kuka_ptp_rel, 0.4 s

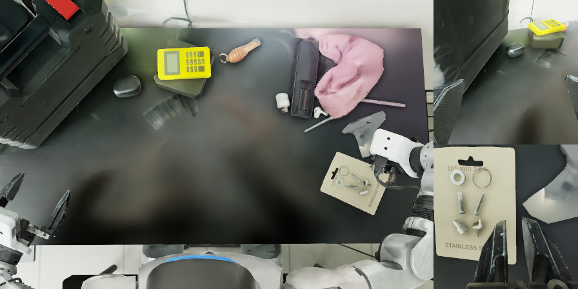R joints -22 -64 6 43 -1 -9 91, 216 -338 31, 2 40 -92, 92 -36 -14, 12. L joints 18 20 75 -38 -20 47 -83, 161 290 153, 90 -35 -28, -35 -94 4, 82. Camera 148 -3 881, 12 -1 -99, 0 -100 1

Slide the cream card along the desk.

R: PTP_REL {A1 -2.81, A2 2.30, A3 1.78, A4 5.96, A5 -2.64, A6 -5.03, A7 -1.15}
R: GRIP(11.3)
